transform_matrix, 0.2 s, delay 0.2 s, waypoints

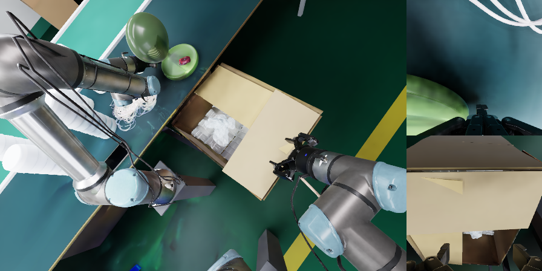R 389 -27 61, -2 61 -79, -100 -3 0, 87. L 455 708 24, 68 14 -72, -19 98 0, 0. Camera 263 -49 698, 3 40 -92, 60 -74 -31
right matrix: 0.023 -1.000 -0.017 0.389 -0.790 -0.028 0.613 -0.027 -0.613 -0.001 -0.790 0.061; gripper: 0.087
left matrix: -0.708 -0.194 0.679 0.455 -0.139 0.981 0.136 0.708 -0.692 0.002 -0.721 0.024; gripper: 0.000

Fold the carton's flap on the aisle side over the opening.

right matrix: 0.022 -1.000 -0.017 0.388 -0.791 -0.027 0.612 -0.027 -0.612 0.000 -0.791 0.061; gripper: 0.088
left matrix: -0.707 -0.194 0.680 0.388 -0.138 0.981 0.137 0.723 -0.694 0.003 -0.720 0.094
